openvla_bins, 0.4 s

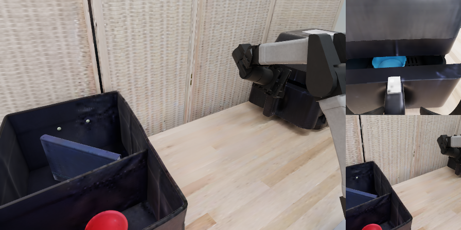R 375 -82 854, 82 11 56, 45 47 -76, 61. Camera 491, 2 -86 -50

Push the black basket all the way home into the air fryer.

124 128 123 133 135 122 208
